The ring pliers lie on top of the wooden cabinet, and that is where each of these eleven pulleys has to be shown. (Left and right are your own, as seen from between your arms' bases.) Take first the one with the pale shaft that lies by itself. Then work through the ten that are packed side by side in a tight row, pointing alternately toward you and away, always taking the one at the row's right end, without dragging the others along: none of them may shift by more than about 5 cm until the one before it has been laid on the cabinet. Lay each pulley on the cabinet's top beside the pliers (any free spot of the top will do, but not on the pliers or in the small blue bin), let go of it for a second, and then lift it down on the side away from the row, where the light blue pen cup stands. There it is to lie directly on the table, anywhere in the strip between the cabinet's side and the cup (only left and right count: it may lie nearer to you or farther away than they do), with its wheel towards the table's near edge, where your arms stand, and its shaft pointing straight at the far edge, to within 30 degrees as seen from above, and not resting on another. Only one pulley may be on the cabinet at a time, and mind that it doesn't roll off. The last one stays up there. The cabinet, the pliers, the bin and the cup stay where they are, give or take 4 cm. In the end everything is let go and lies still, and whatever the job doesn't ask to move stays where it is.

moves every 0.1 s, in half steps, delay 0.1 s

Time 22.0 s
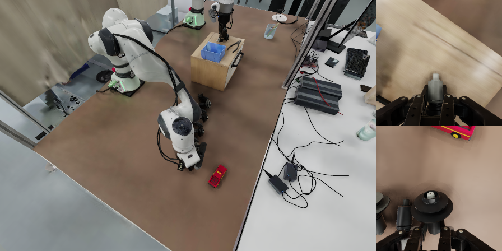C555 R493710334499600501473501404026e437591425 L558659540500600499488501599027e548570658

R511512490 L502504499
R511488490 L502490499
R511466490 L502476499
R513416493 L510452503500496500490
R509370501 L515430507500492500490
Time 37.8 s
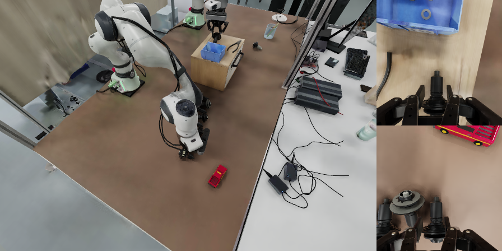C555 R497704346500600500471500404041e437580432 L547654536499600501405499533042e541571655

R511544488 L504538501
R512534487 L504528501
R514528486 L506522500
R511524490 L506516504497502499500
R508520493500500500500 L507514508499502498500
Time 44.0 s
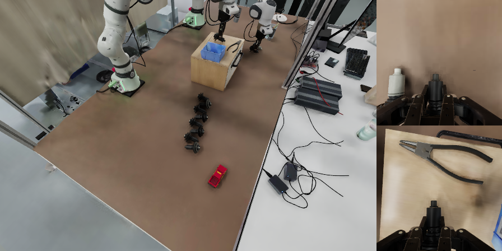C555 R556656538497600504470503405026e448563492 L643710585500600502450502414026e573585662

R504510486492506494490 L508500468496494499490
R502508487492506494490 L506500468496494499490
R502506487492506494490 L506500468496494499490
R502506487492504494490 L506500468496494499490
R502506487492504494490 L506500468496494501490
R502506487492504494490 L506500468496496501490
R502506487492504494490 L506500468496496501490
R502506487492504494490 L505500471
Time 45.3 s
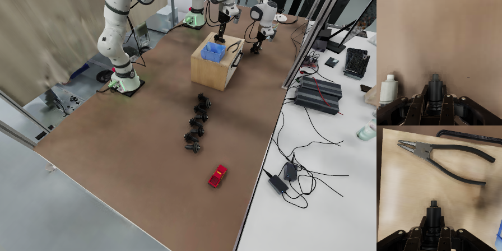C555 R557657538498600503469502405026e449563493 L644711581500600500452500412026e574588660

R502506487494502496490
R501506485494502496490
R501506485494502496490
R500506494494502496490
R498506501494502496490
R498506501494502496522 L499498503500500500522
R498506501496502495522 L499498503500500500522
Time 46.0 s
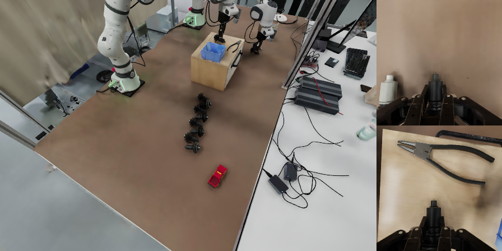C555 R557657538498600501469501405026e449563493 L644711580500600500452500412026e574588660

R500506500497502497522 L499498503500500500522
R495504498497502499514 L499498503500500500515
R496500495496502499505 L502498506500500500505
R496498495 L502498506
R495498498 L502498506
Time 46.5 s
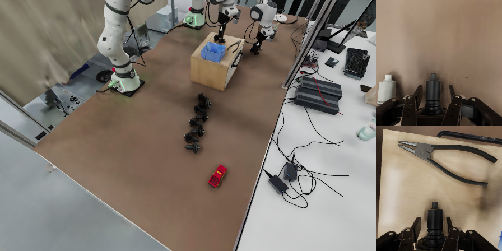C555 R557658538499600501468501405047e449563493 L644711580499600500452500412049e574588660

R495496498 L501498504
R495496498
R496494495
R496494495
R495496498
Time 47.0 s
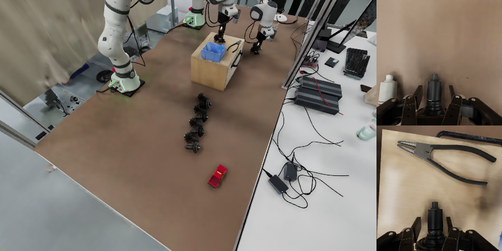C555 R557658538500600500468500405047e448563494 L644711580500600500452500412049e574588660

R495476498500500500494 L499486503500500500494
R496456499500500500494 L499474503500500500494
R494424496 L499450503500500500495
R492400490 L497428503
R485392463 L487406505
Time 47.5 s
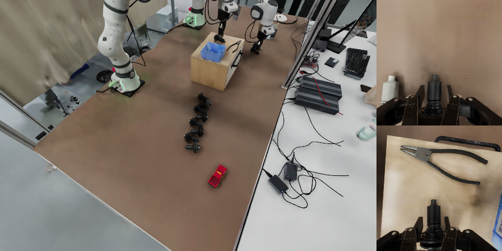C555 R557651537501600498468499405041e445560493 L645707579501600499452500412042e573586661

R478396438 L478392504
R465418396506498504500 L459386498503498503500
R454438364508496506500 L439384490
R442464340508494506500 L422388483503496503500
R433482333506494506500 L412392478503494503500
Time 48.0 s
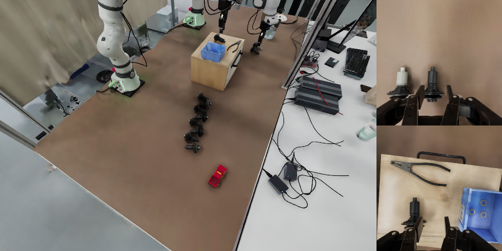C555 R553634517502600497465498406041e436553490 L641686576501600499452499412042e568577664

R427498335506492506500 L407398478503494501500
R428506343508492504500 L405402478503494501500
R431516346509492501500 L405406478503494501500
R438522348508492499500 L406410480505492502500
R440528349508492497500 L405412478505492502500
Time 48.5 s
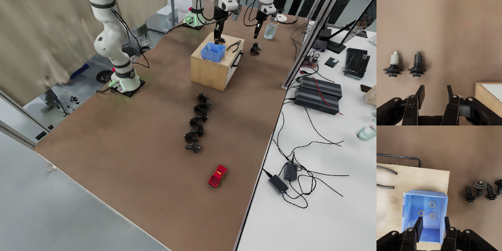C555 R541635482499600497465496406041e424547484 L626668569500600498455499411042e560569666

R444532352508490497500 L407412476504492501500
R446536354508490497500 L408414473504492501500
R451538354508490497500 L409414471504492499500
R455542355509492495500 L412414467504492499500
R457544354509492495500 L413416465504492499500
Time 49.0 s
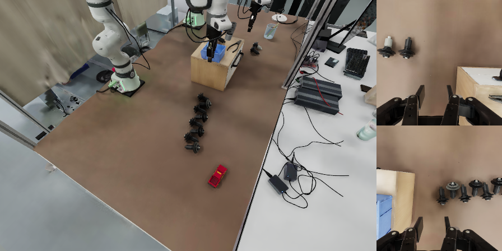C555 R529641449498600497466496406041e418546480 L608652562499600499459498409042e552563667

R460548355507492495500 L412418461504492499500
R461550355507492495500 L412422461504492499500
R468556354507490495500 L411426457504492499500
R473562352507490495500 L411430457503492497500
R478568349507490495500 L407436454503492497500
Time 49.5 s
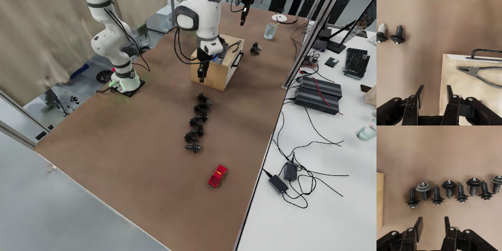C555 R517650418498600497466497406041e417546474 L590637554498600498463498407042e546562666

R480572348507492495500 L407442452505492496500
R483574345507492495500 L406458450505492496500
R489576343507492495500 L407472446505494496500
R495580341505492496500 L415496445504494494500
R497586340505492496500 L422514447504494494500
